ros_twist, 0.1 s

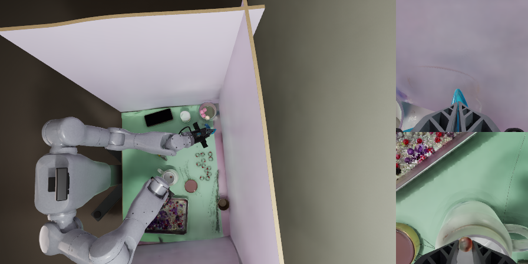R 343 -65 153, -2 -2 -100, -76 65 0, 9. L 613 216 137, 78 32 -54, 37 -93 0, 0. Camera 536 47 1418, 0 13 -99, 100 -5 -1

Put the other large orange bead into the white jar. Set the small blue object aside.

right_twist: {linear: {x: 0.046, y: 0.078, z: -0.116}, angular: {x: 0.03, y: 0.00, z: -0.02}}
right_gripper: {position: 0.000}
left_twist: {linear: {x: -0.009, y: -0.107, z: -0.151}, angular: {x: 0.01, y: 0.02, z: -0.05}}
left_gripper: {position: 0.000}
